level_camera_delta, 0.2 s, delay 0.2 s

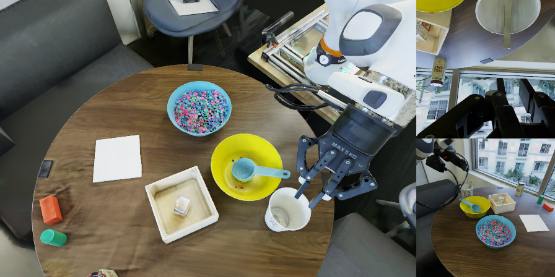R 176 455 128, -45 70 -55, 78 0 -63, 24. Camera 677, 1 89 46, 100 -1 0

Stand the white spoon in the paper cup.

R502504498502499500500
